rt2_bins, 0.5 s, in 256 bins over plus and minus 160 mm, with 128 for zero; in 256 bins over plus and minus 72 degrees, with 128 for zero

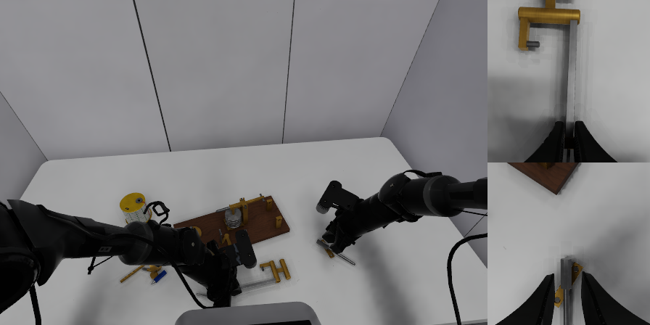R 311 -230 64, 28 31 -91, 76 -65 1, 19. L 219 -3 26, 5 -40 -91, -98 -18 3, 7. Camera -36 -13 635, 73 -4 -69, -7 -100 -1

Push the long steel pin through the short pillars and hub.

0 128 128 128 128 128 128 205 175 111 156 129 128 136 255
